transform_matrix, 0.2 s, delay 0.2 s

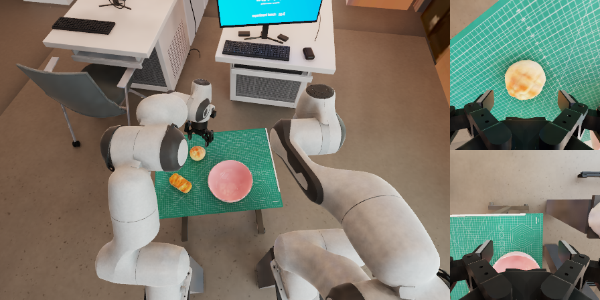R 326 -253 338, -3 -2 -100, -100 -1 3, 85. L 565 119 101, -25 15 -96, -50 -87 0, 85. Camera -94 14 1134, 50 -2 -86, -6 -100 -2
right matrix: 0.007 -1.000 -0.027 0.326 -1.000 -0.006 -0.024 -0.253 0.024 0.027 -0.999 0.338; gripper: 0.085
left matrix: 0.829 -0.501 -0.249 0.565 -0.479 -0.865 0.149 0.119 -0.290 -0.004 -0.957 0.101; gripper: 0.085

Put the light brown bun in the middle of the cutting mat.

left matrix: 0.829 -0.501 -0.250 0.555 -0.479 -0.865 0.148 0.128 -0.290 -0.003 -0.957 0.059
